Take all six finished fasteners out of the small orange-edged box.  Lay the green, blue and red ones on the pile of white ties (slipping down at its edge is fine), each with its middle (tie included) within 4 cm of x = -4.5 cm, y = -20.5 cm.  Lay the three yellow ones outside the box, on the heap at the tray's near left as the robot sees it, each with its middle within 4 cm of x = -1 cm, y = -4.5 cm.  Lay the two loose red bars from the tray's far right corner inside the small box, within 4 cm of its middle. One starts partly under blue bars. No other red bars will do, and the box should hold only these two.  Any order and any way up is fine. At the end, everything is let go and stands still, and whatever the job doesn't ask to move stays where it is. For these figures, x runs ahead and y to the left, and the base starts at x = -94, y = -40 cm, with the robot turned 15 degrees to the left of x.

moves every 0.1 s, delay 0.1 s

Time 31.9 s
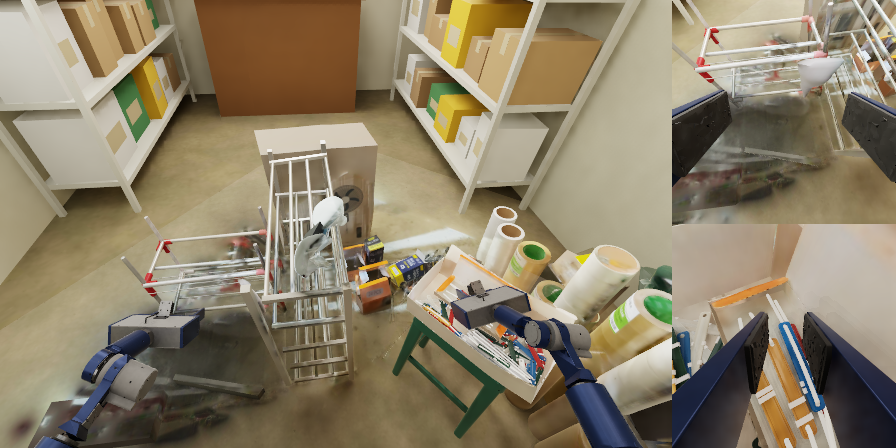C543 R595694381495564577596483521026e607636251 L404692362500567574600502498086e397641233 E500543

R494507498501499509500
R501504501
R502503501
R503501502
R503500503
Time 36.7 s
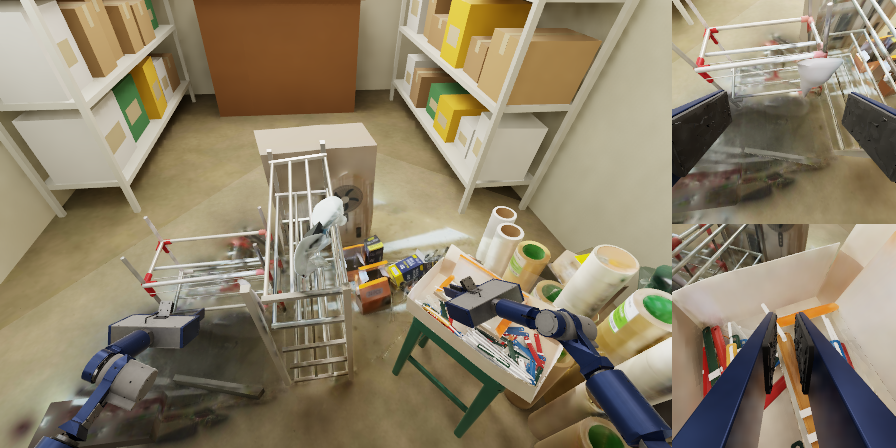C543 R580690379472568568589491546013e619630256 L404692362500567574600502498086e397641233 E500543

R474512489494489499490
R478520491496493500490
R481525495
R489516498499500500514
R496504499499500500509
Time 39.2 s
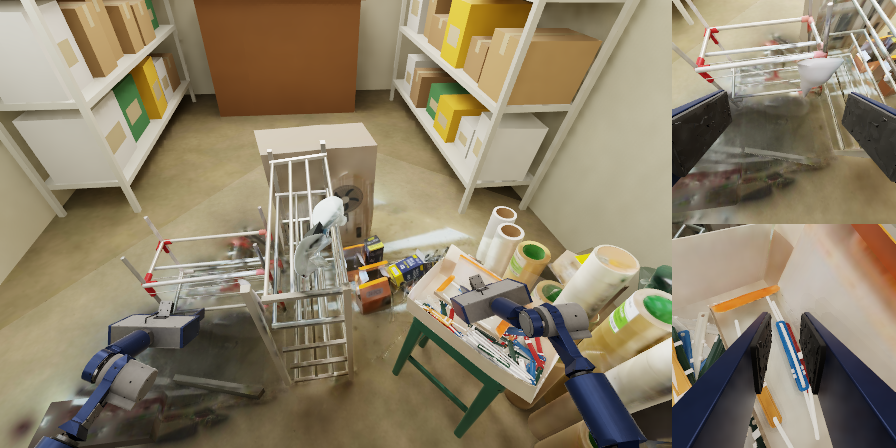C543 R598688381508567574594470517021e608635253 L404692362500567574600502498086e397641233 E500543

R501512500
R499509499
R499505499
R500502500
hold
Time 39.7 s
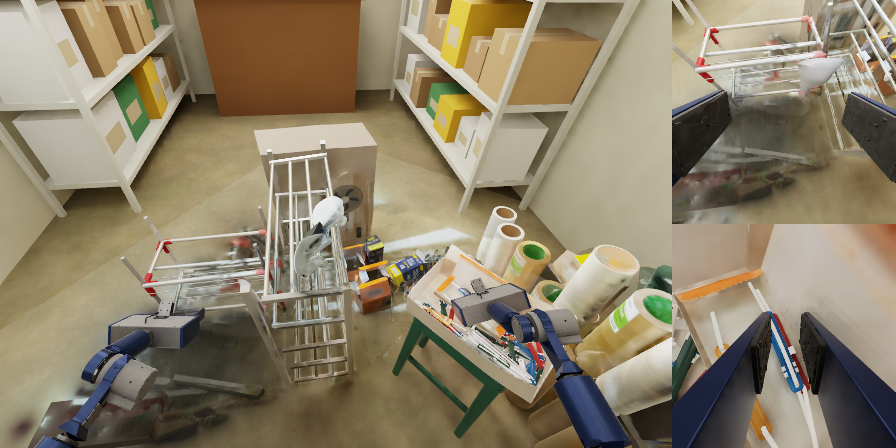C543 R600693381513566574594468513021e604636253 L404692362500567574600502498086e397641233 E500543

hold
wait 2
R495502500502499508500
R491504501504498516500
R494506500504498518500
R496506501504498518500
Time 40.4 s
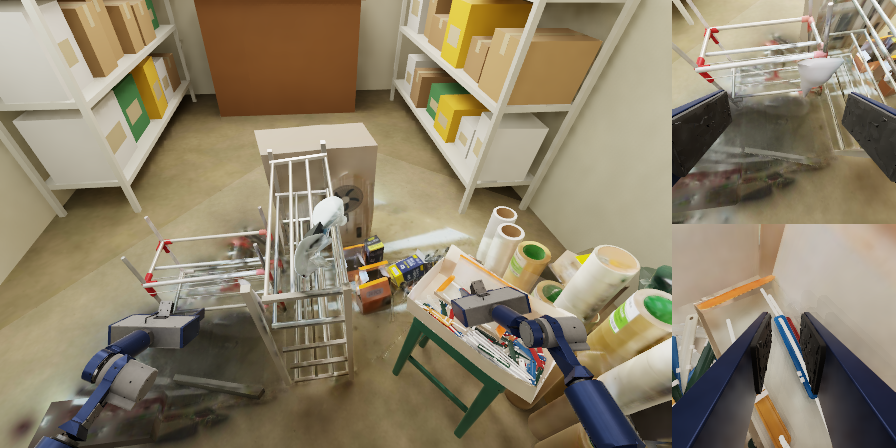C543 R597694382501564577597482513021e609635252 L404692362500567574600502498086e397641233 E500543

R498506501502499510500
R500505501
R500503501
R501503500
R500504498500499500500
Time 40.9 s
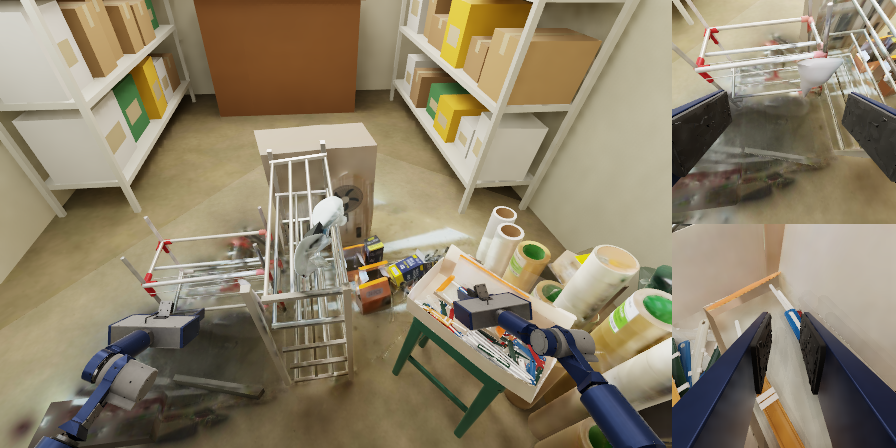C543 R596696382493561579599493514021e617633252 L404692362500567574600502498086e397641233 E500543

R498505496500498500500
R497503495
R496501495499498500500
R496502494499497500500
R496502495
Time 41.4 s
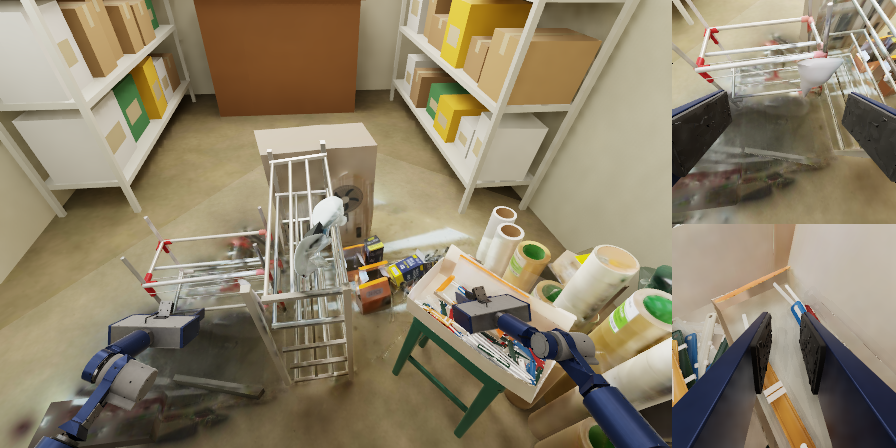C543 R595698380490562578598493518021e619632251 L404692362500567574600502498086e397641233 E500543

R496501495500498500500
R496501494500497500500
R496501494500497500500
R495501494500497500500
R498499496
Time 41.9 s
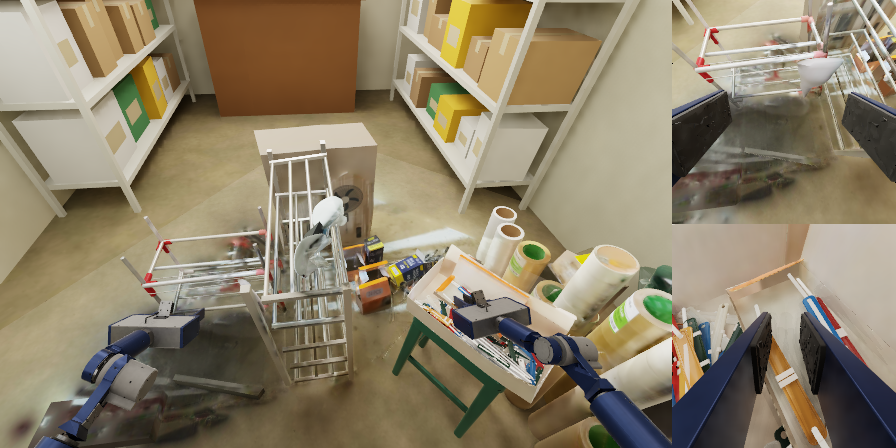C543 R592698377486561578597493523021e621631250 L404692362500567574600502498086e397641233 E500543

R501497499
R500494504500499497500
R498492508499498494500
R500494512499498494500
R503496515500498495500
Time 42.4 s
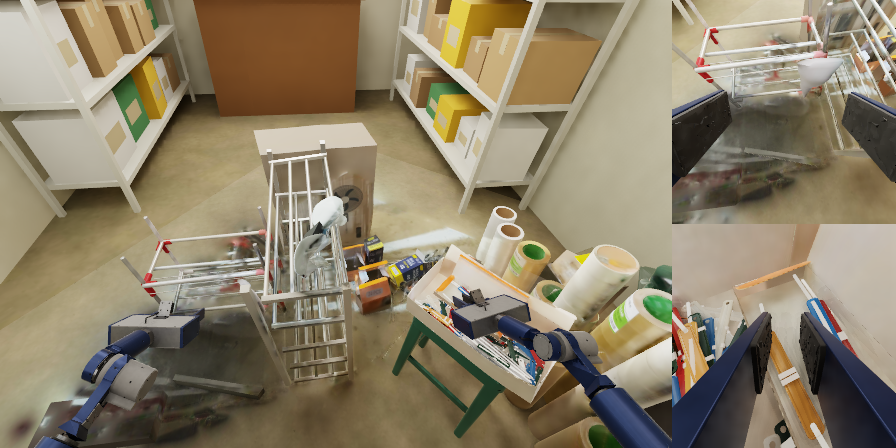C543 R592697378487563576596488526021e621631251 L404692362500567574600502498086e397641233 E500543

R503501509500499497500
R501503504
R500502501
hold
hold
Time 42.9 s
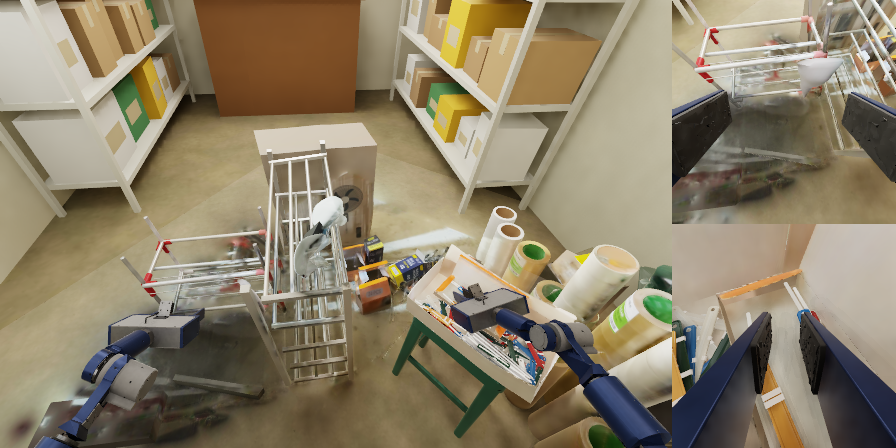C543 R593697382489564576595485527021e619631254 L404692362500567574600502498086e397641233 E500543

hold
hold
R509496497501506498479
R518492494502512497479
R521496492501510497500
R522500492501508497500
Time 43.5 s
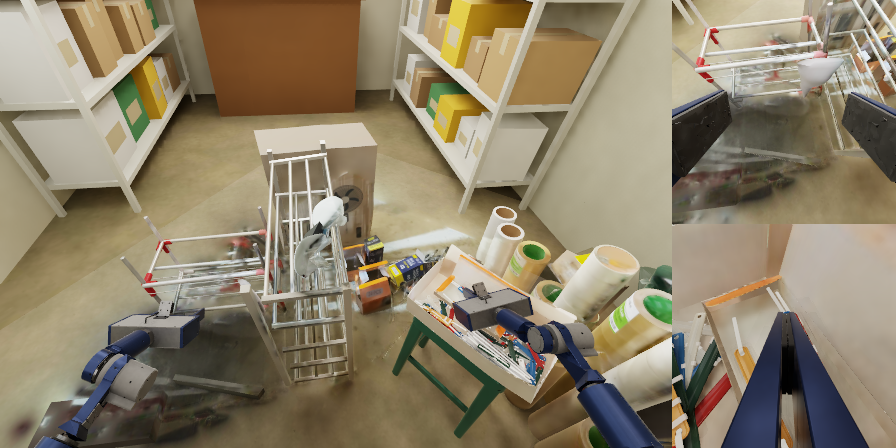C543 R598694381498562578597482517000e615634251 L404692362500567574600502498086e397641233 E500543

R513502496501504498500
R503505499
R500505500
R500505498
R500503497
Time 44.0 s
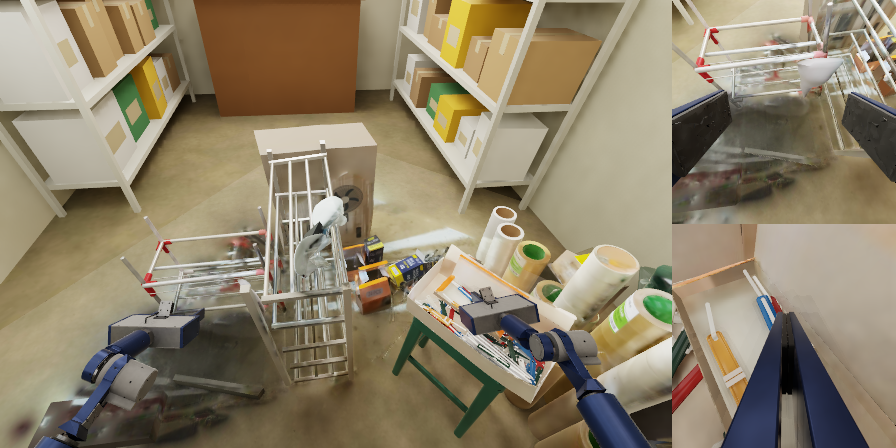C543 R602696379504561579597479511000e612636248 L404692362500567574600502498086e397641233 E500543

R499501497
R498501497
R497502496
R497502496
R496502495
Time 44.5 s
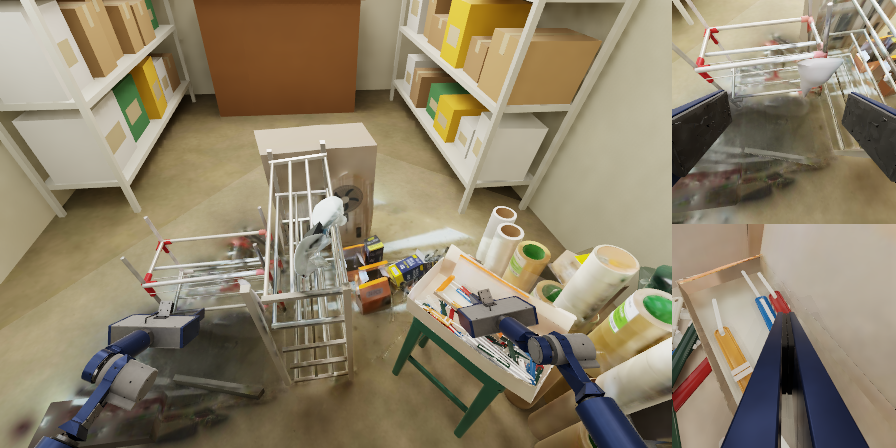C543 R601697378504561579597479512000e611636247 L404692362500567574600502498086e397641233 E500543

R497501497
hold
hold
hold
R499501498
R498501497499498500500
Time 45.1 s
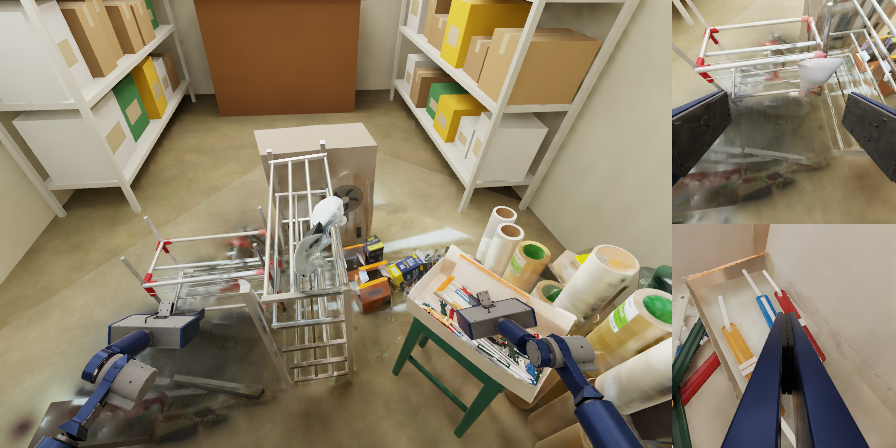C543 R600697377504561579597479512000e611637245 L404692362500567574600502498086e397641233 E500543

R497501496
R497501495500498500500
R498500497
R501497499
R500495501500497501500
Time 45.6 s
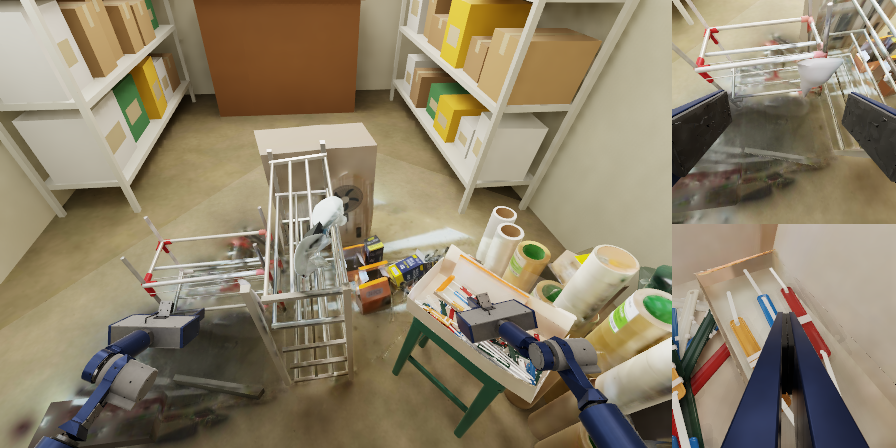C543 R599697375501562579597480514000e613636245 L404692362500567574600502498086e397641233 E500543

R497494503500495502500
R493495511498493502520
R487495518497490503520
R488496517499494502509
R491498515
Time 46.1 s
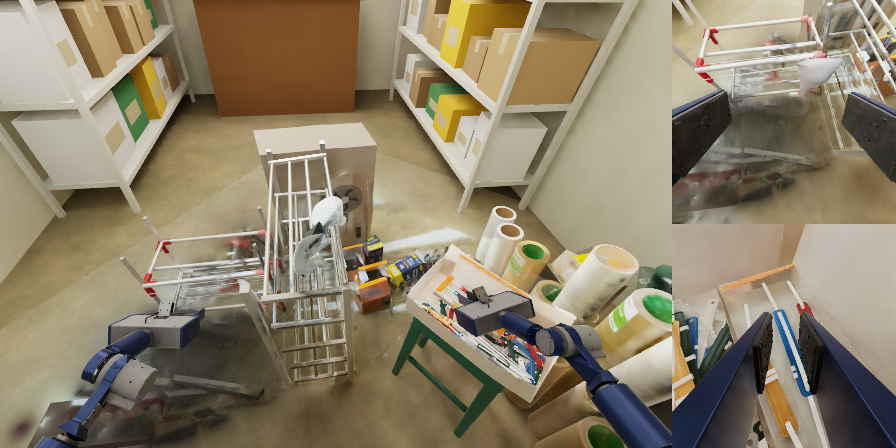C543 R595695380490564576595484526020e622631252 L404692362500567574600502498086e397641233 E500543

R492502508
R496504504
R499502502
hold
hold
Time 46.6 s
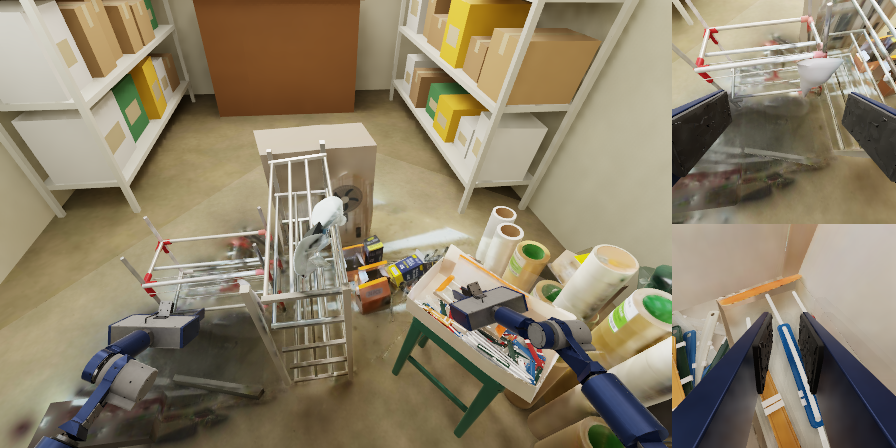C543 R593697383489564576595485526020e620630256 L404692362500567574600502498086e397641233 E500543

hold
R503504500500502500500
R506508501500505500500
R503506501500503500500
R499503500
hold
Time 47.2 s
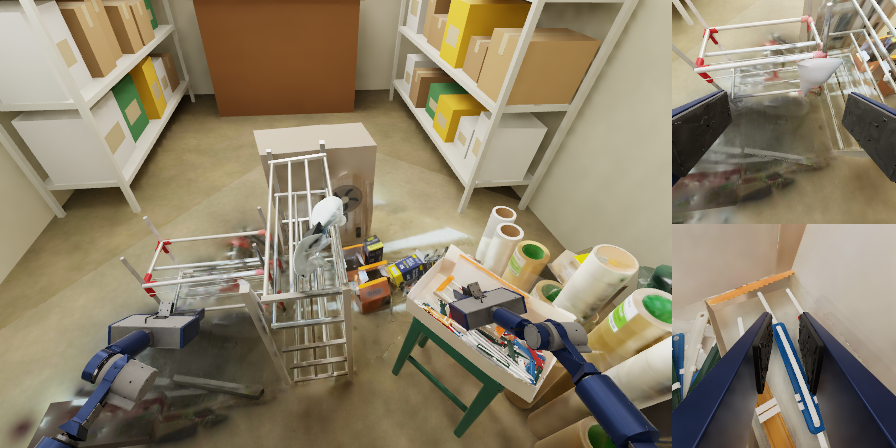C543 R594698384492563577596485522020e617632256 L404692363500567574600502498086e397641233 E500543

hold
hold
hold
R501500500499500500480
R501500500499500500480
R500501500500500500488
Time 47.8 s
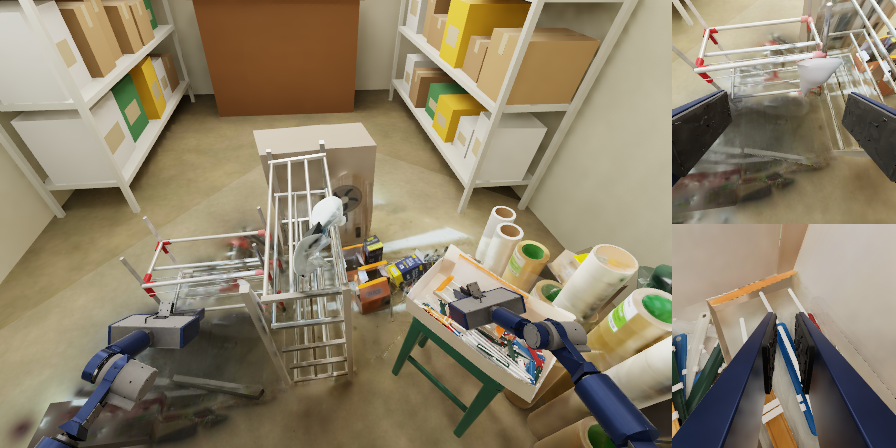C543 R593698384492564577596485523013e617631256 L404692362500567574600502498086e397641233 E500543

R500501500500500500488
R501500500500500500488
R502498498
R503496497
R503495495497500497490
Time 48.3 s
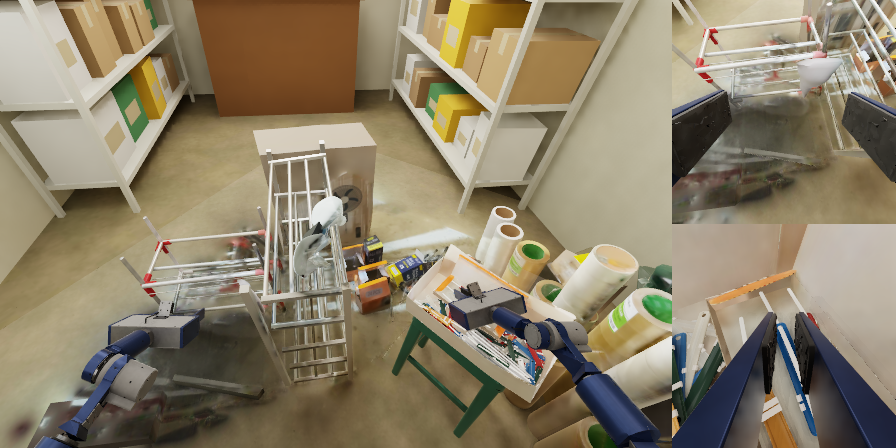C543 R594698383492564577596485523013e617631256 L404692362500567574600502498086e397641233 E500543

R503494493495500495490
R502492496494500494490
R502492498493500493490
R500493500496500496490
R500497501
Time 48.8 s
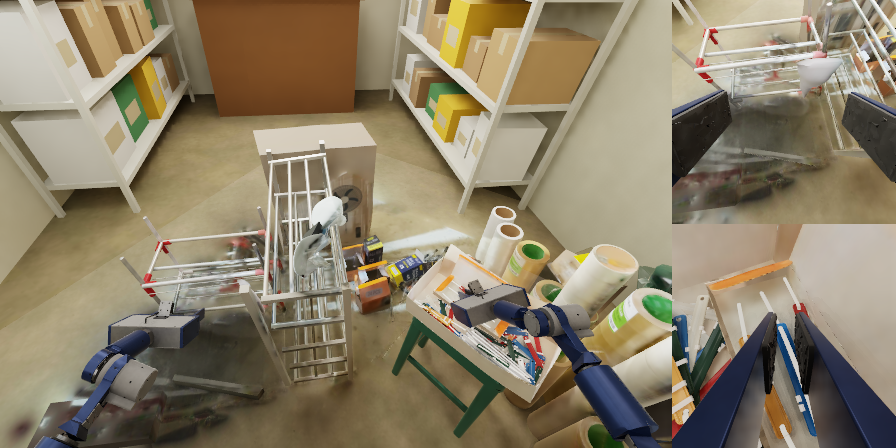C543 R595695381498572570594478525013e616632257 L404692362500567574600502498086e397641233 E500543

hold
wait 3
R503497496499500499490
R506493492497500497490
R505489482498499499490
R502487473499498502490
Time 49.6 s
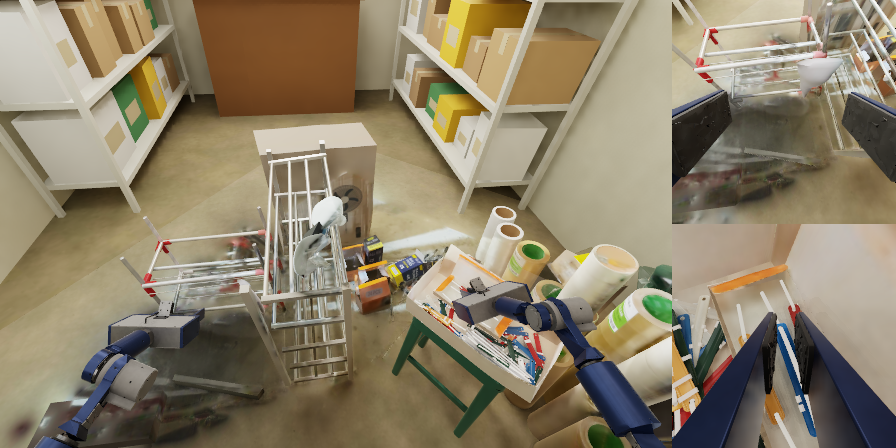C543 R596692379499573568594477526013e618631256 L404692362500567574600502498086e397641233 E500543

R498492467499494506490
R494494467499490510490
R497497463499490510490
R500498461499491509490
R509504458499495505490
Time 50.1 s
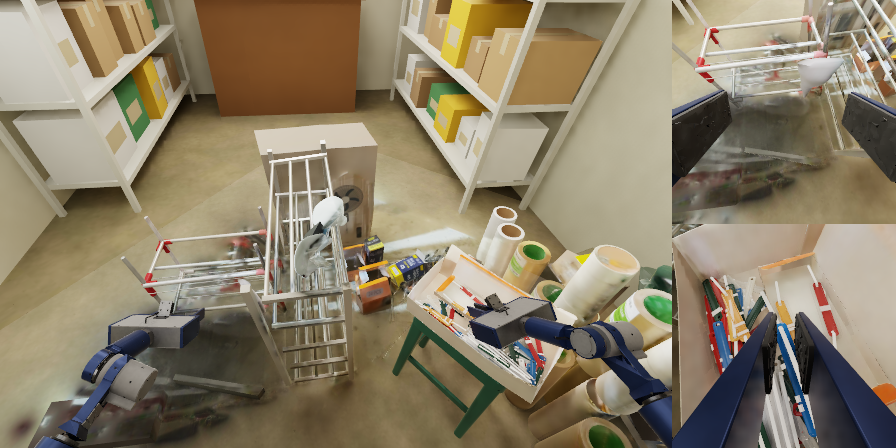C543 R594688359477573565591492540013e635625241 L404692362500567574600502498086e397641233 E500543

R518506458
R518517465
R515524474
R508516486500500501514
R502504496500500501508
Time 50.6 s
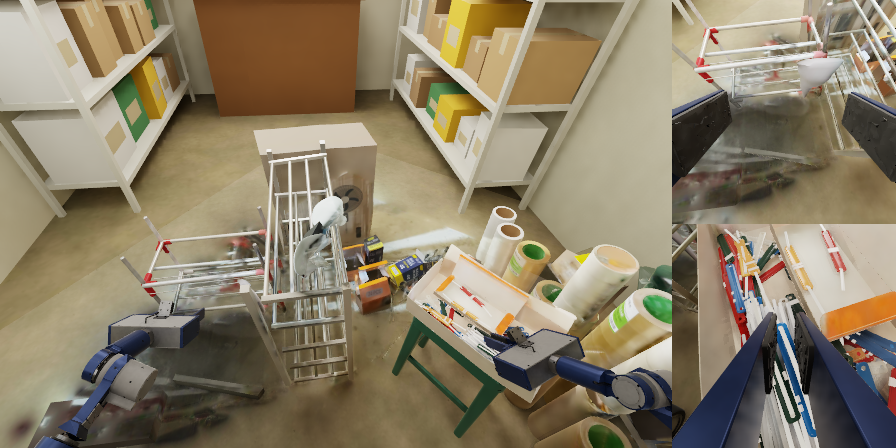C543 R601695344476572565591493541015e645619229 L404692362500567574600502498086e397641233 E500543

R500500500
hold
hold
hold
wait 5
R497488512501501499480
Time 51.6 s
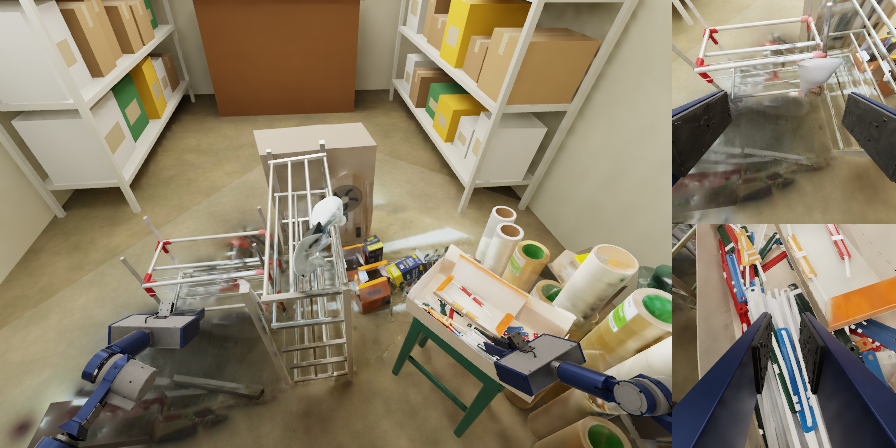C543 R601696343475572565591494541021e644620229 L404692362500567574600502498086e397641233 E500543

R494476525502503498480
R499480538505508497500
R504492543506512496500
R505497545507513496500
R504496545507513496500
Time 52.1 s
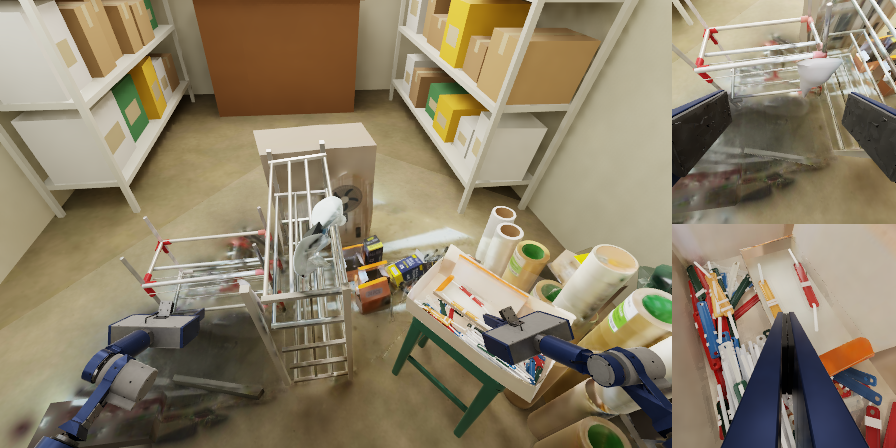C543 R602690359488568572595486528000e633628235 L404692362500567574600502498086e397641233 E500543

R503501542506511497500
R502506539505509497500
R502510522503505498500
R498510507
R500509500
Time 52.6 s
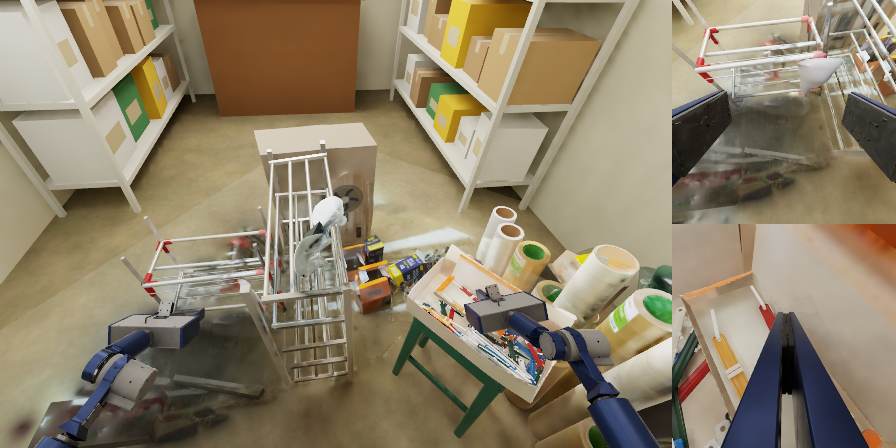C543 R604691377504562579597479512000e613636245 L404692362500567574600502498086e397641233 E500543

R500506499
R500502500
hold
hold
hold
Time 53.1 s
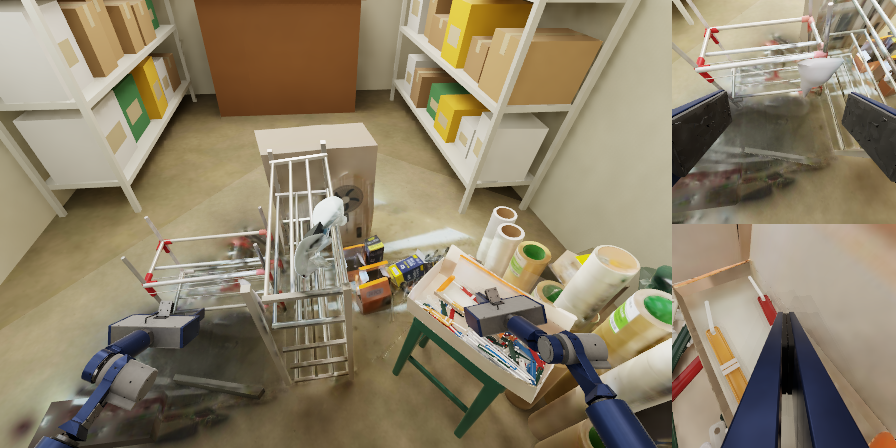C543 R605694377504562579597479511000e613636245 L404692362500567574600502498086e397641233 E500543

R502505498
R505509497
R503508498
R500505500
R498502499
R499501497
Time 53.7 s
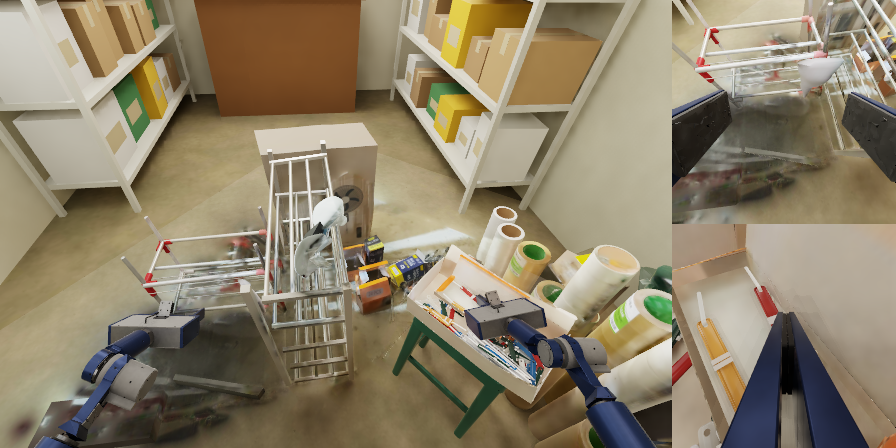C543 R605696377504561579597479511000e614636245 L404692362500567574600502498086e397641233 E500543

R498502494
R496503493
R496502492
R496502492
R496502493
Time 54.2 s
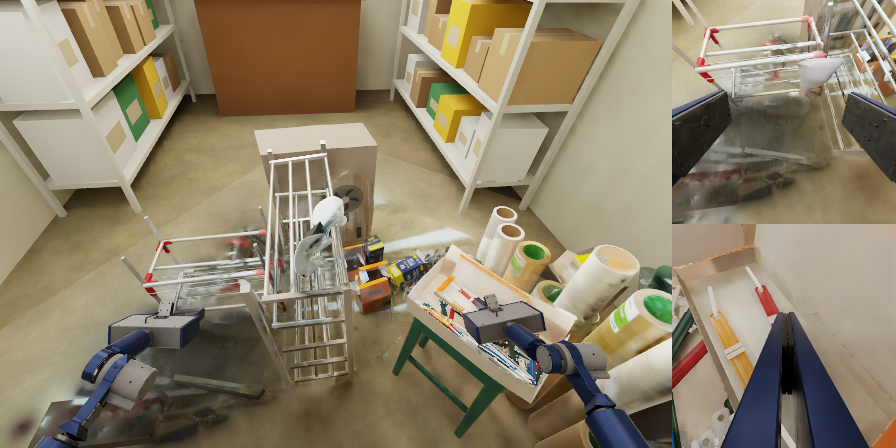C543 R604697374504561579597479512000e613637242 L404692362500567574600502498086e397641233 E500543

R496502494
R498499496
R501497498
R500495502499497501520
R498493504499494502520
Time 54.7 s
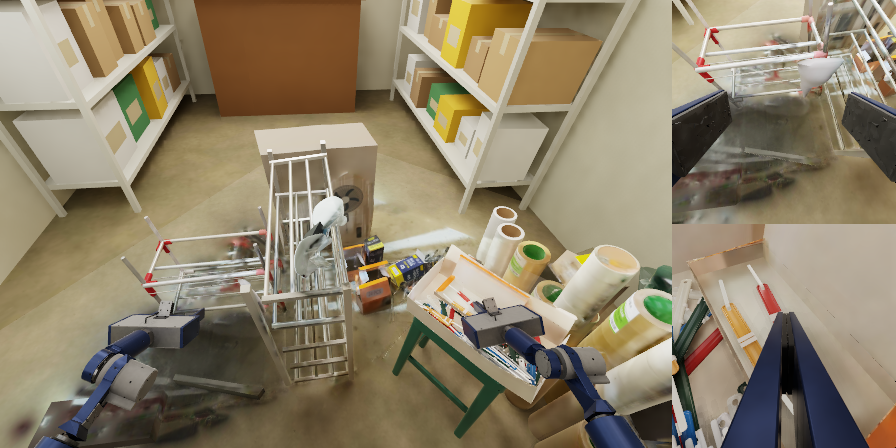C543 R602697371502562578597480513011e614636241 L404692362500567574600502498086e397641233 E500543

R499494507499493503509
R499496509498492503500
R500499507498495501500
R500502503
R498503501
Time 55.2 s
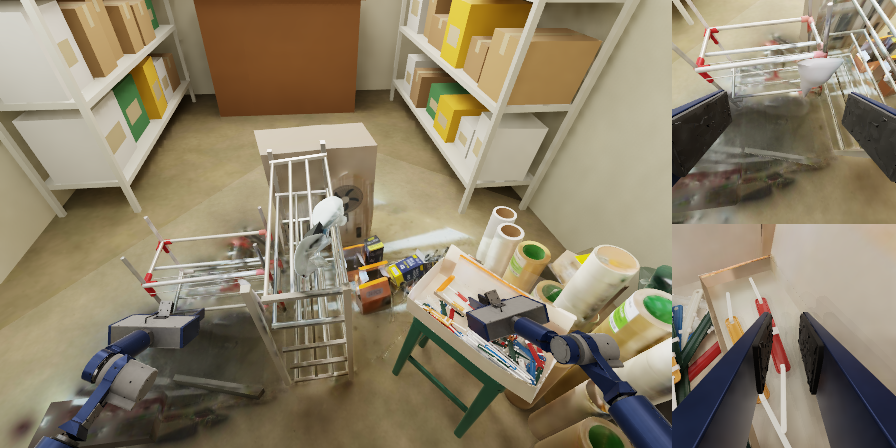C543 R602695375492564577596484523020e624631247 L404692362500567574600502498086e397641233 E500543

hold
hold
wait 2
R497503501
R494507502
R495506501
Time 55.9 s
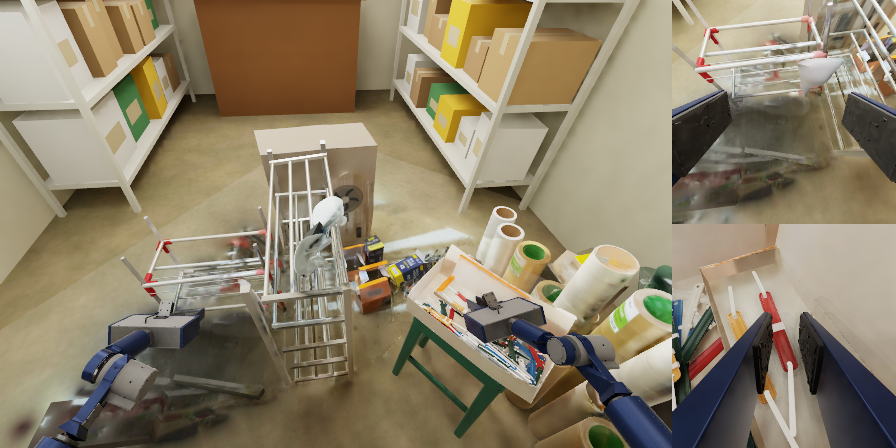C543 R600697375492564576596484523020e623632247 L404692362500567574600502498086e397641233 E500543

R499503500
R500501500
hold
hold
hold
R500501500500500500480
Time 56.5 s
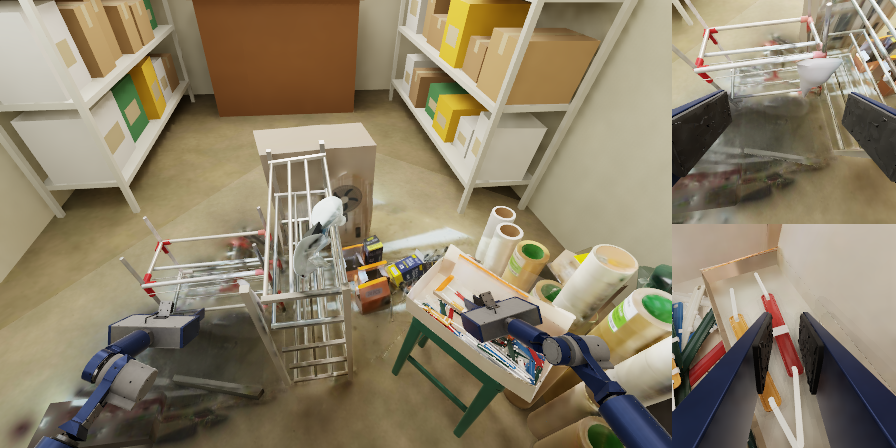C543 R599698376492564577596484523020e622632248 L404692362500567574600502498086e397641233 E500543

R501501500500500500480
R501500499500500500488
R501500499500500500488
R500500500500500500488
R501497500
R503494499
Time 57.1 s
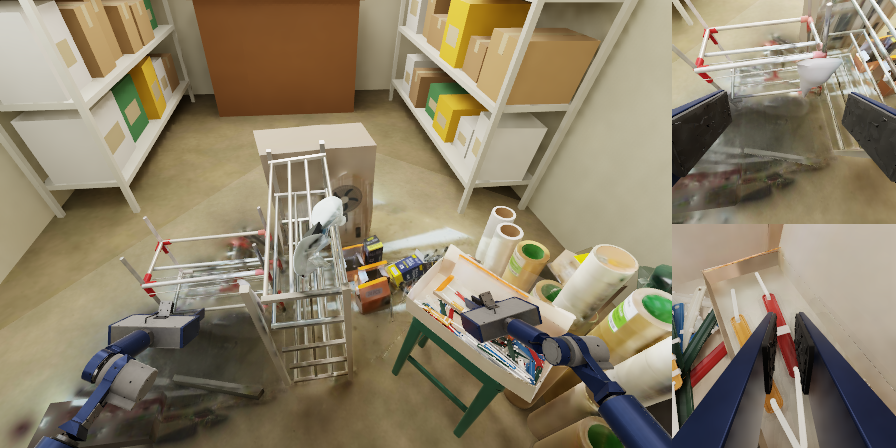C543 R599698376492563577596484523013e622632248 L404692362500567574600502498086e397641233 E500543

R501491500495500495490
R498488502490500490490
R497490503494500494490
R499496502
hold
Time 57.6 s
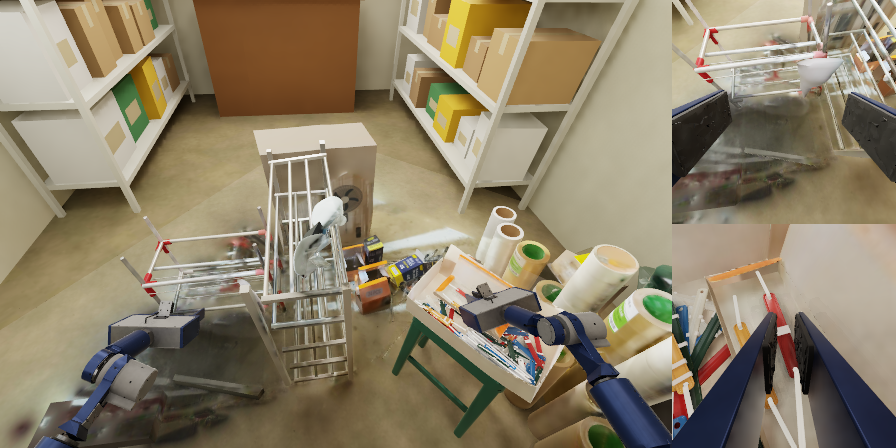C543 R599693377497570571594478525013e619632251 L404692362500567574600502498086e397641233 E500543

hold
hold
R502499496497500498490
R504498492495500495490
R504493481498499498490
R504488472500498502490
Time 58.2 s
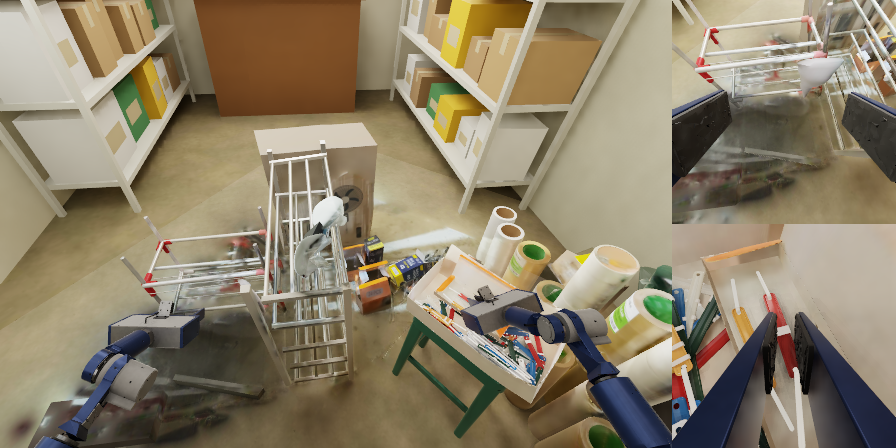C543 R600693373500573568593476526013e621632250 L404692362500567574600502498086e397641233 E500543

R499490466499493507490
R493492466499490511490
R497495461499491510490
R501497457499491509490
R512502456499495505490
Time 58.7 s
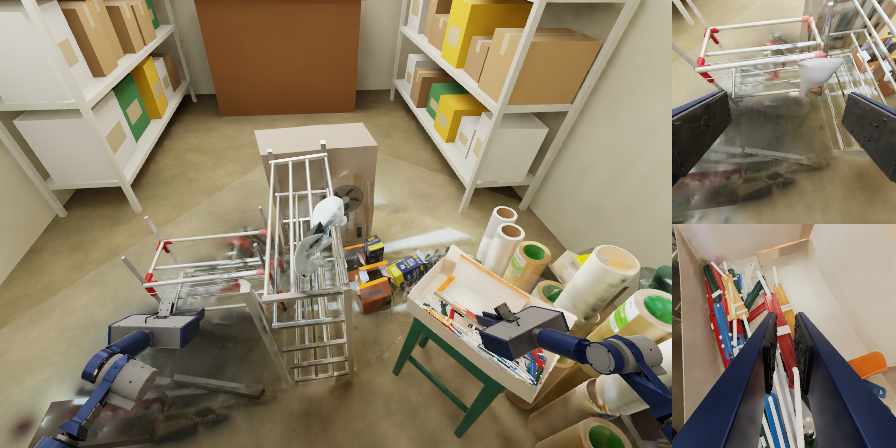C543 R598689355479572566592490539013e637625236 L404692362500567574600502498086e397641233 E500543

R521505457
R518516464
R516524472
R509515485499500500514
R502504496499500500509
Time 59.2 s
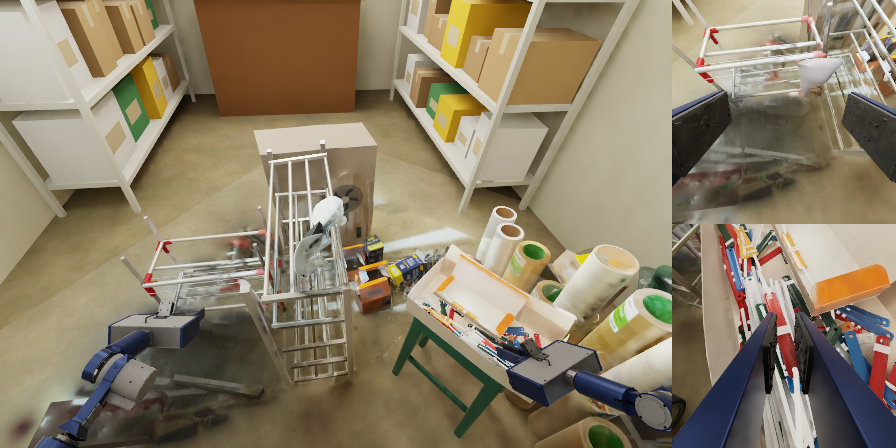C543 R606695337476572565591493541014e649615223 L404692363500567574600502498086e397641233 E500543

hold
hold
hold
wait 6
R491490514
R483480527501499499500
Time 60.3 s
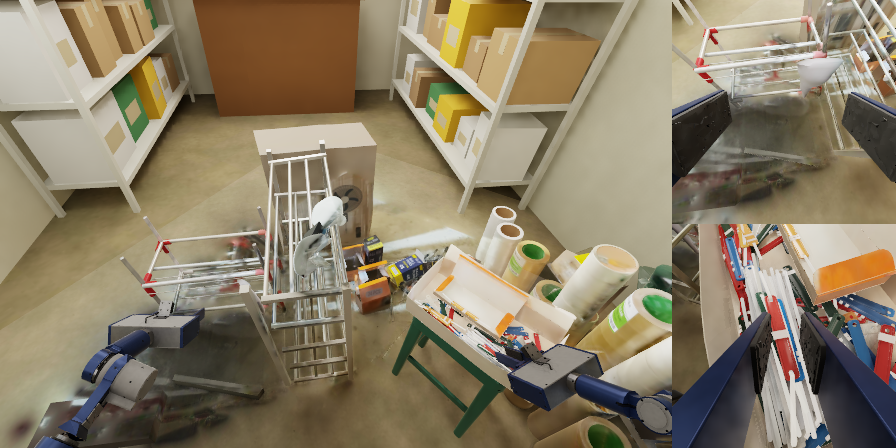C543 R606695337476573564591493542022e648616224 L404692363500567574600502498086e397641233 E500543

R479484540502496496500
R479494544502493494500
R477497548503492493500
R477497549503492492500
R477497550503491492500
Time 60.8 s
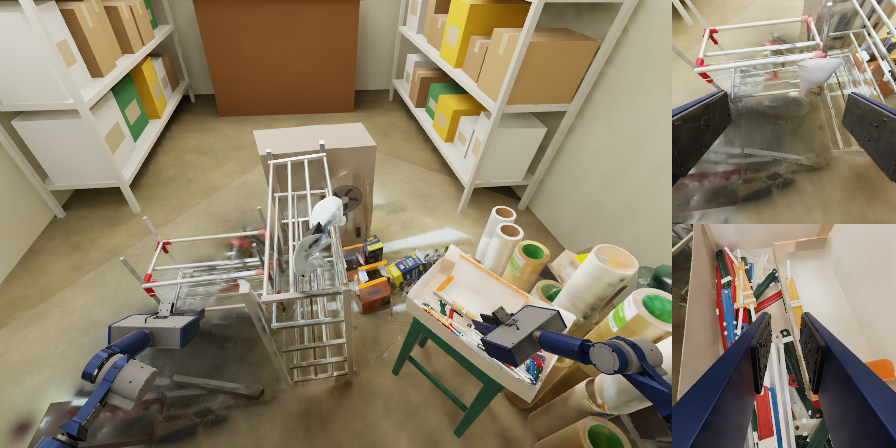C543 R594691361477573564584482551022e637623244 L404692362500567574600502498086e397641233 E500543

R477497550503491492500
R479501546503492493500
R480506543503493494500
R489509524501497497500
R494510506
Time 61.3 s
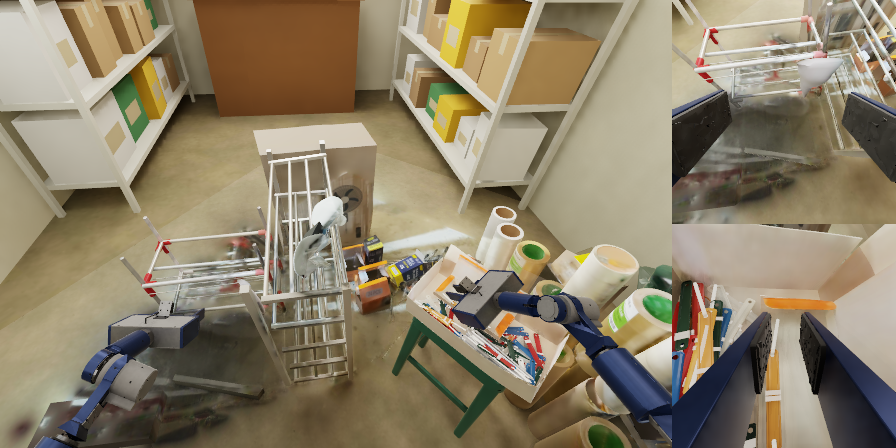C543 R585692382477573564574470560022e625625263 L404692362500567574600502498086e397641233 E500543

R500509500
R500506499
R499502500
hold
hold
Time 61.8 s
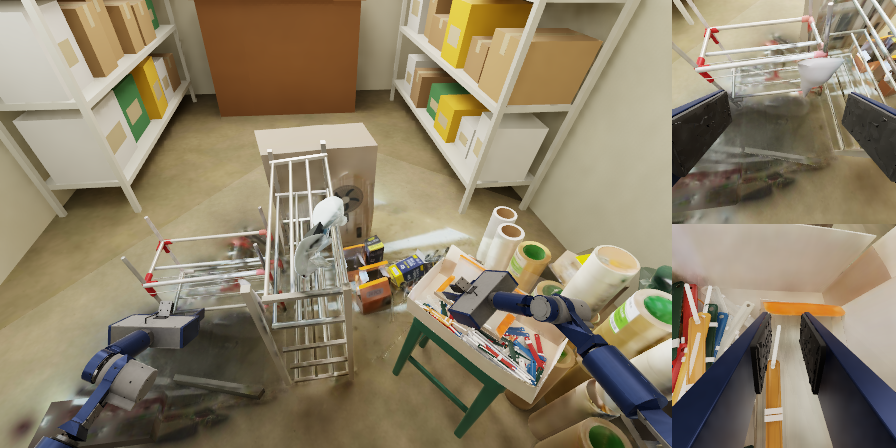C543 R585695382477573564574470560022e622625264 L404692362500567574600502498086e397641233 E500543

hold
R501505501
R502510502
R500509502
R498506502
R498504502
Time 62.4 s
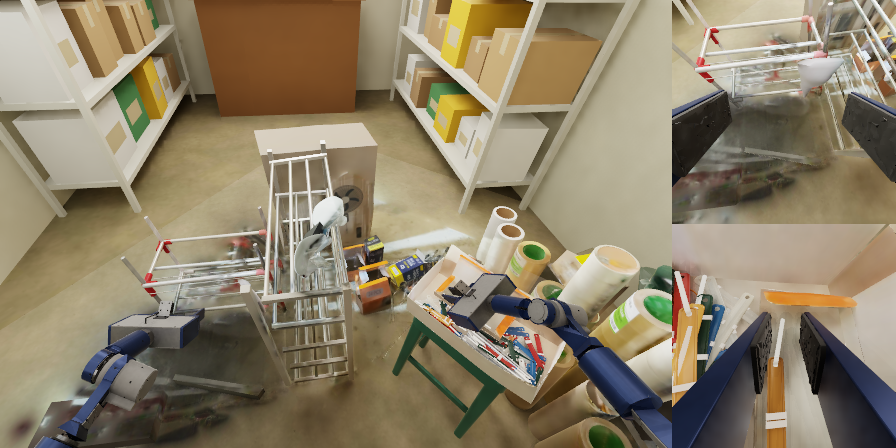C543 R585699383477573564574470560021e621626265 L404692363500567574600502498086e397641233 E500543

R499503501
R502502500500506502500
R505501499500511504500
R507501499500513505500
R509501500500515505500
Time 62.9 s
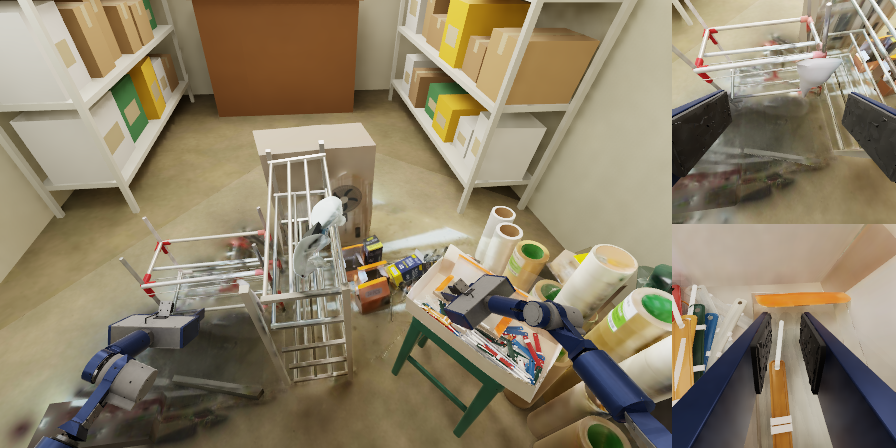C543 R586699384481572567582474552021e618628264 L404692362500567574600502498086e397641233 E500543

R509501500501515505500
R509500500501515505500
R506501500501511504500
R505501500501507502500
R504499498500503500500
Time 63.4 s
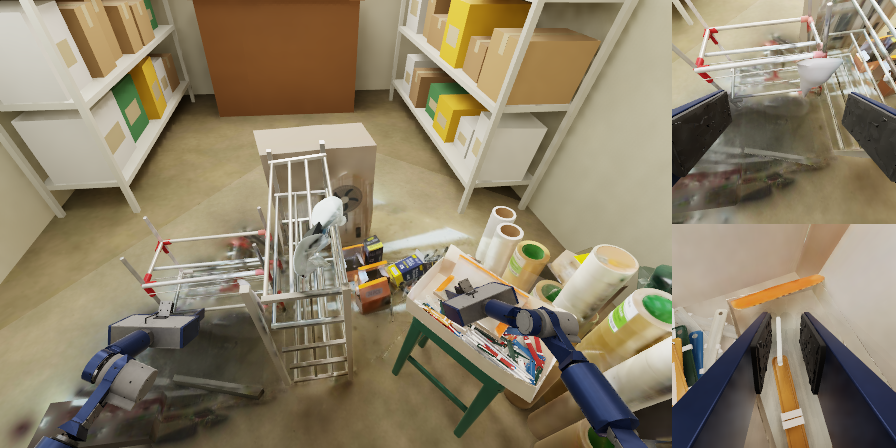C543 R589699384491569571594482529021e612632259 L404692362500567574600502498086e397641233 E500543

R504496496
R504493489498492501500
R502492484497484503500
R504498487498489502500
R503504491499495501500
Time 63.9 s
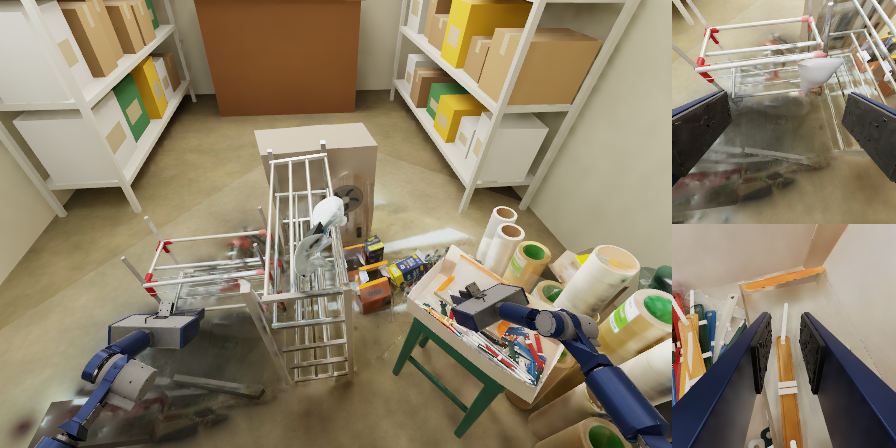C543 R591697379482571568590484541021e620630257 L404692362500567574600502498086e397641233 E500543

R500504495
R501501498
hold
hold
hold
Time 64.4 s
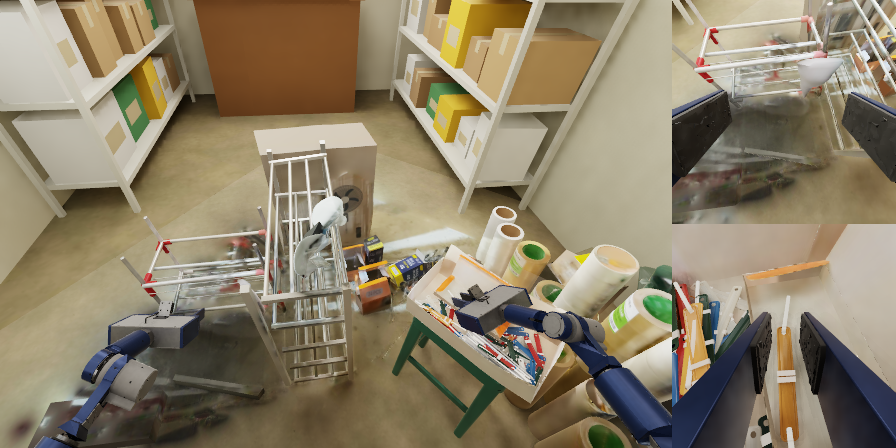C543 R591698378479571567589485544021e623629256 L404692362500567574600502498086e397641233 E500543

R499503499
R498506499
R499504500
R499502501
hold
hold
